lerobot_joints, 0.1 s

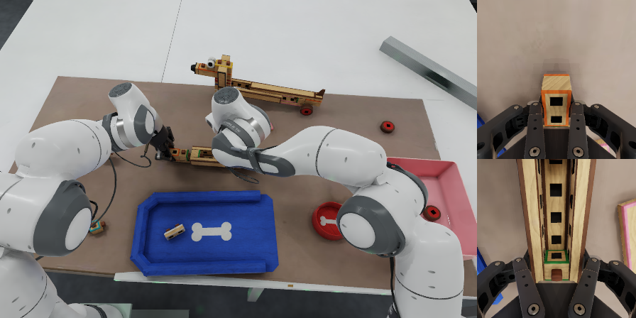R joints 16 42 29 -82 -24 117 -37, 560 39 26, 1 -3 -100, 100 -2 1, 64. L joints -34 16 20 -121 -29 134 -80, 564 256 24, -1 -26 -96, 100 -2 0, 32. Camera 0 -1 975, 51 1 -86, 6 -100 2
{"right_j1.pos": 16.1, "right_j2.pos": 42.0, "right_j3.pos": 28.7, "right_j4.pos": -81.7, "right_j5.pos": -23.7, "right_j6.pos": 117.3, "right_j7.pos": -37.1, "right_grip.pos": 73, "left_j1.pos": -33.8, "left_j2.pos": 15.5, "left_j3.pos": 20.2, "left_j4.pos": -120.7, "left_j5.pos": -28.9, "left_j6.pos": 134.3, "left_j7.pos": -80.1, "left_grip.pos": 36}

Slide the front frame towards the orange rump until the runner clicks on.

{"right_j1.pos": 17.5, "right_j2.pos": 44.7, "right_j3.pos": 29.0, "right_j4.pos": -77.7, "right_j5.pos": -23.4, "right_j6.pos": 117.3, "right_j7.pos": -37.5, "right_grip.pos": 28, "left_j1.pos": -34.5, "left_j2.pos": 16.0, "left_j3.pos": 19.7, "left_j4.pos": -120.5, "left_j5.pos": -29.0, "left_j6.pos": 134.9, "left_j7.pos": -81.4, "left_grip.pos": 0}
